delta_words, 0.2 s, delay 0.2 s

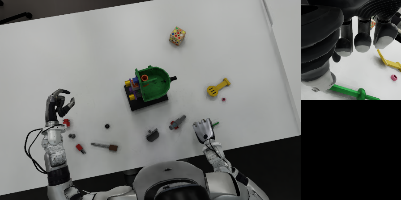R 217 828 76, 30 94 17, 44 2 -90, 25, tips -8 -79 132, -9 -117 132, 2 -77 89, 16 -82 84, 33 -86 75. L -280 660 178, 66 41 64, -63 -17 76, 17, tips -4 81 132, -6 111 131, 3 80 84, 18 83 80, 32 84 73. Camera 864, 0 97 24, 100 0 0

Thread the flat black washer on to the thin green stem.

R right 5 down 4 near 4 tipnear 1 cw 1 tipright 1 close 2r500500500 L open 5t500500500i500500500r500500500
